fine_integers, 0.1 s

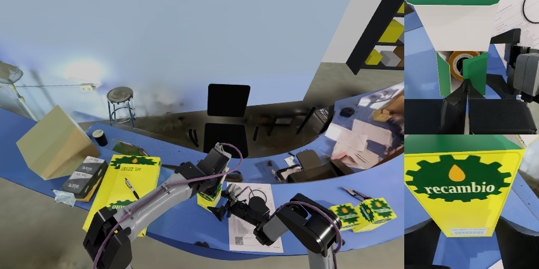R 313 27 44, 49 87 -10, 87 -49 -1, 74. L 312 47 159, 49 -26 -83, -48 -88 -1, 0. Camera -63 73 885, 66 2 -75, 4 -100 1
31349,2677,4352,-16689,-9650,-14986,7388,31212,4676,15927,27895,-7151,8524,0

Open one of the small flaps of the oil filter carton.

31389,2715,4584,-16645,-9600,-15056,3395,31399,6338,16793,27759,-7168,8630,0
